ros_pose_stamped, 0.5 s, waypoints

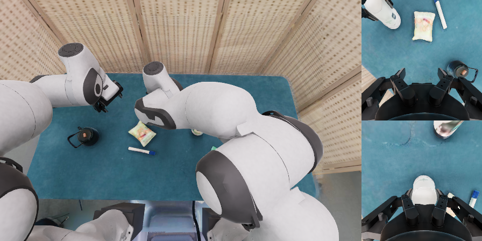R 532 76 77, -2 -1 -100, -100 2 2, 60. L 519 296 165, 0 -1 -100, -84 55 0, 85. Camera 173 -28 869, 37 1 -93, 6 -100 1
right_pose: {position: {x: 0.5317, y: 0.0761, z: 0.0769}, orientation: {x: 0.700, y: -0.714, z: -0.005, w: 0.012}}
right_gripper: {position: 0.0599}
left_pose: {position: {x: 0.5186, y: 0.2961, z: 0.1649}, orientation: {x: 0.475, y: -0.880, z: 0.002, w: 0.003}}
left_gripper: {position: 0.0847}

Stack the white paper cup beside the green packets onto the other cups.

right_pose: {position: {x: 0.5386, y: 0.0835, z: 0.0684}, orientation: {x: 0.700, y: -0.714, z: -0.001, w: 0.003}}
right_gripper: {position: 0.0600}
left_pose: {position: {x: 0.5184, y: 0.2958, z: 0.1650}, orientation: {x: 0.475, y: -0.880, z: 0.003, w: 0.003}}
left_gripper: {position: 0.0849}
